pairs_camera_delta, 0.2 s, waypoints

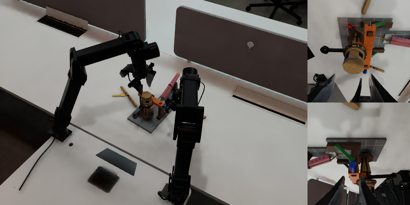R 70 8 1319, -39 34 85, -59 61 -52, 25. L -39 -61 1302, 15 74 66, 59 -60 54, 58. Camera 1125, 0 -67 -74

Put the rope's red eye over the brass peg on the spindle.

R: position x=+0 y=+0 z=+0 rotation rx=+0.1 ry=+0.0 rz=-0.2 grip=+1 | L: position x=+0 y=+1 z=+0 rotation rx=-0.3 ry=-0.2 rz=+0.2 grip=+1
